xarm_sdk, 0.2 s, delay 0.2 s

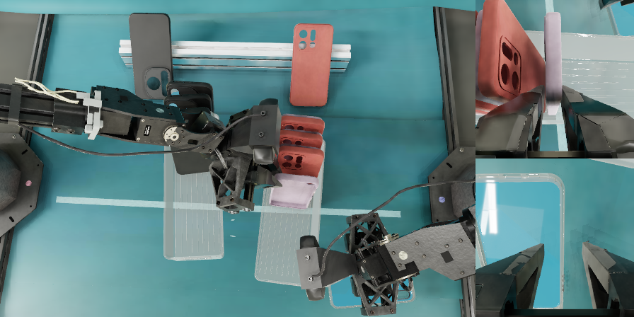R -119 -225 33, 0 -1 -100, 99 13 0, 29. L 3 -73 133, -16 -71 -69, -99 9 14, 11. Camera -158 -31 790, 28 3 -96, 4 -100 -2
right.set_servo_cartesian([-119.4, -225.1, 32.9, -179.9, 0.6, 97.2])
right.set_gripper_position(361)
left.set_servo_cartesian([3.1, -72.9, 133.3, 168.6, -45.4, -87.0])
left.set_gripper_position(138)

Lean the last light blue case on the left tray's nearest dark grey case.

right.set_servo_cartesian([-121.8, -227.7, 19.6, -179.8, 0.8, 97.6])
right.set_gripper_position(352)
left.set_servo_cartesian([3.0, -72.7, 133.3, 168.6, -45.3, -87.2])
left.set_gripper_position(0)
